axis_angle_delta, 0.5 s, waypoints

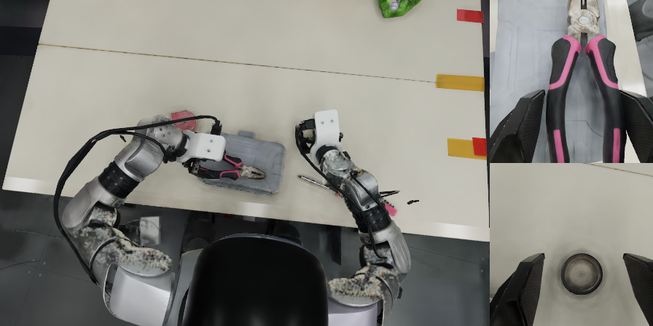R 352 -108 56, 74 24 -63, 31 -95 0, 60. L 228 88 85, -6 -64 -76, -100 6 3, 54. Camera 96 16 755, 21 2 -98, 14 -99 1

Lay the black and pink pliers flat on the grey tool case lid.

right position: 0.0 0.0 0.1; rotation: 0.60 0.80 -0.02 0.3; gripper: 6.0
left position: 0.9 -0.1 -0.5; rotation: -0.65 -0.57 0.50 2.0; gripper: 4.2
